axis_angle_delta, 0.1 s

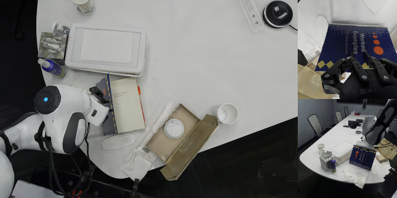R 486 87 175, 8 -19 -98, 88 48 -2, 32. Camera 464 -94 1011, 11 3 -99, 26 -96 0

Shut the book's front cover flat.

position: 2.1 -2.6 -2.0; rotation: 0.71 0.31 0.63 5.9; gripper: 3.2
